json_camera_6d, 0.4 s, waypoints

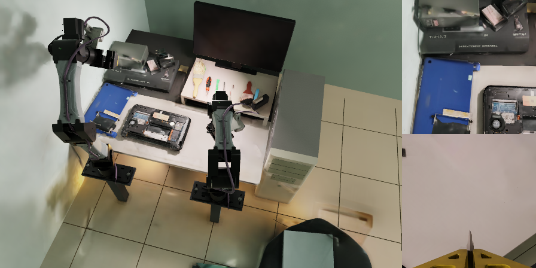R 75 25 1339, 4 45 89, 52 75 -41, 3. L -364 -274 1217, 16 -12 98, 97 19 -13, 94. Camera 1284, 0 -51 -86
{"right": {"position": [0.075, 0.025, 1.339], "rotation": [0.853, -0.479, 0.209, 0.521, 0.751, -0.405], "gripper": 0.003}, "left": {"position": [-0.364, -0.274, 1.217], "rotation": [0.168, -0.974, -0.151, 0.973, 0.188, -0.133], "gripper": 0.094}}

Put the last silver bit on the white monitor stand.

{"right": {"position": [0.121, -0.104, 1.407], "rotation": [0.566, -0.763, 0.312, 0.824, 0.506, -0.257], "gripper": 0.000}, "left": {"position": [-0.364, -0.274, 1.217], "rotation": [0.168, -0.974, -0.151, 0.973, 0.189, -0.133], "gripper": 0.094}}
